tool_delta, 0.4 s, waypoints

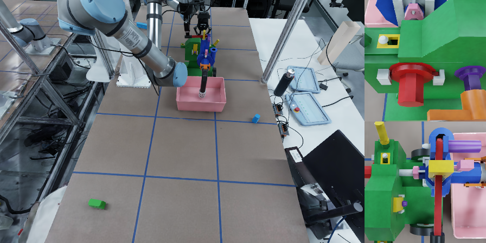R 34 618 1091, 9 100 1, -8 2 -100, 45. L 144 797 1295, -4 87 -50, -100 0 8, 18. Camera 1012, 0 82 57, 100 0 0

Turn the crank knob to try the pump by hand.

R500500500500500500499 L485505526500500500482
